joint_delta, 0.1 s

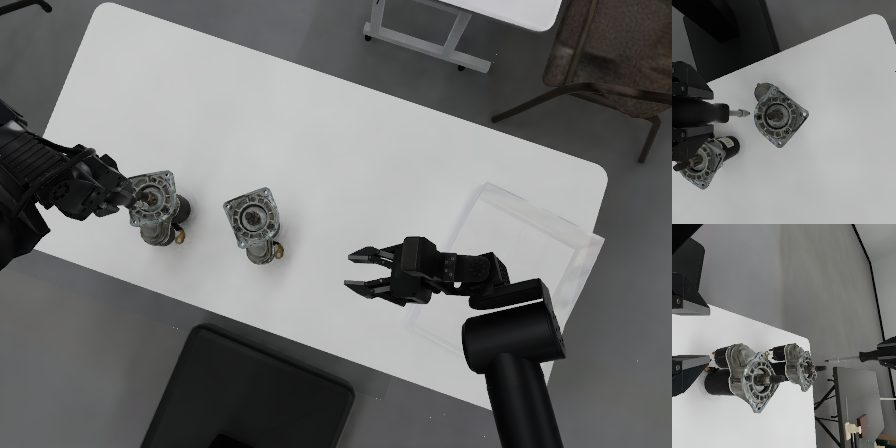R joints -69 -51 80 -84 -52 10 73, 452 -121 285, -26 82 -50, 96 21 -17, 35. L joints -146 48 -144 -117 -139 -26 66, 424 250 377, -1 -4 -100, 95 -31 0, 23. Camera 430 -98 1156, 9 4 -99, 36 -93 0

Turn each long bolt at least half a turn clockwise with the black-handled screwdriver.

R500500500500500500500501 L505468551500687249389477
